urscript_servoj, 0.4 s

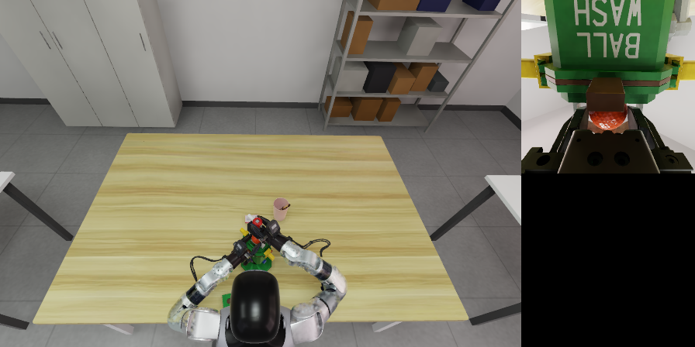R joints -50 -50 19 -37 87 37 -25, 313 2 339, 70 71 -1, -71 70 1, 33. L joints -17 39 -27 -36 -43 23 4, 301 1 219, 72 -70 -1, 70 72 -1, 42. Camera -130 5 1116, 65 -2 -76, 0 -100 3
servoj([-0.8717, -0.8662, 0.3363, -0.6484, 1.5166, 0.6414, -0.4385]) # right
rq_move(154) # right
servoj([-0.3030, 0.6768, -0.4629, -0.6206, -0.7562, 0.4074, 0.0749]) # left
rq_move(128) # left

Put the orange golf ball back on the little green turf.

servoj([-0.8717, -0.8662, 0.3360, -0.6484, 1.5166, 0.6399, -0.4385]) # right
rq_move(255) # right
servoj([-0.2946, 0.6875, -0.4451, -0.6514, -0.7665, 0.4231, 0.0804]) # left
rq_move(255) # left
